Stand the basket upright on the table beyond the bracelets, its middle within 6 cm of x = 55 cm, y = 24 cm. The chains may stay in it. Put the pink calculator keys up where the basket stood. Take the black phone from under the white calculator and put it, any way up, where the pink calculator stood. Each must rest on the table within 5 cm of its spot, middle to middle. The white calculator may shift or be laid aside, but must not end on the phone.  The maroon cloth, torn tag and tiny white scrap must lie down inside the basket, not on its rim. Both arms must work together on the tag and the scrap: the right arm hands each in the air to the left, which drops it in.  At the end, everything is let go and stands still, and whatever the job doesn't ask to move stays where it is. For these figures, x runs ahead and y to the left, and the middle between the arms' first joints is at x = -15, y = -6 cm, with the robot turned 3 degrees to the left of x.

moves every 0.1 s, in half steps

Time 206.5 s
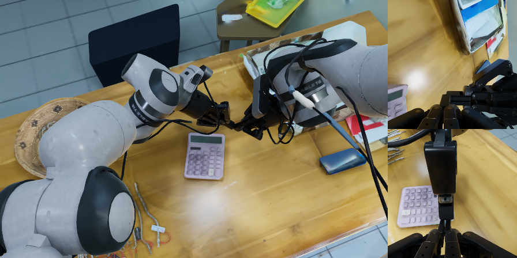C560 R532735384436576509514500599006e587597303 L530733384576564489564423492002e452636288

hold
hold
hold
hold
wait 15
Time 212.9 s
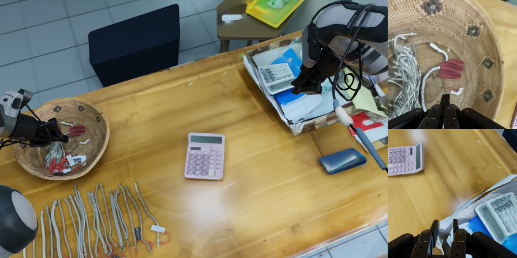C560 R573715404458591505514500599026e595594298 L402753385559579516575439525002e413643279

L487524515502500507520
L490524514500500506520
L490524512500500506518
L495522511501500504509
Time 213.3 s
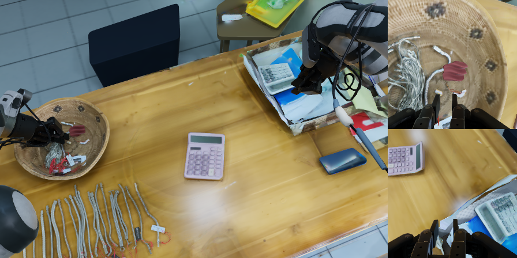C560 R573715404458591505513500599026e595594298 L400754385557580517577440524022e413644280

L497518510
L502510507
L501502504
L501496502
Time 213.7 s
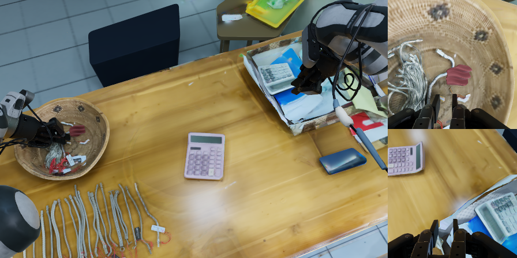C560 R573715404458591505513500599026e595594298 L400756386556581517577441524022e413646280

L500494500
L501496498
L501496496
L501498496
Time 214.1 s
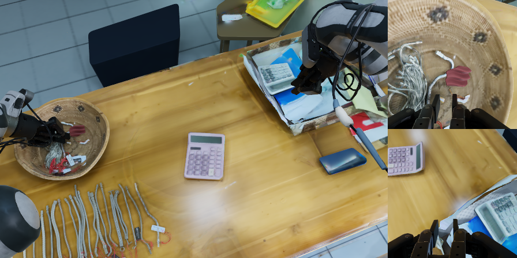C560 R573715404458591505513500599026e595594298 L400756387556581517577441524022e413646280

L501498496
L493490494
L484480491
L469460485
